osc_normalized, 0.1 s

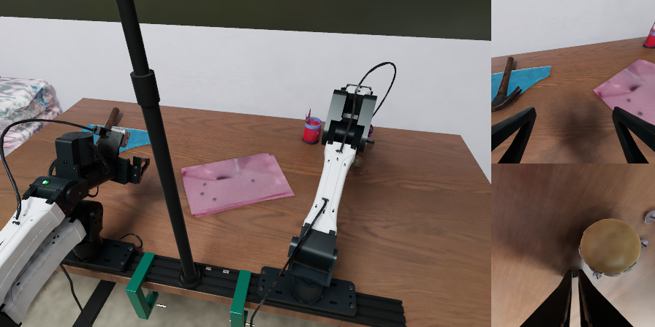R 495 -345 13, 1 1 -100, -85 -52 -1, 9. L 219 236 152, 93 -9 -35, -12 -99 -8, 91. Camera -356 -195 655, 76 16 -63, 20 -98 0

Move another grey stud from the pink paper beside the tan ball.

[0.000, 0.000, 0.000, 0.000, 0.000, 0.000, 0.85, 0.000, 0.000, 0.000, 0.000, 0.000, 0.000, -1.00]
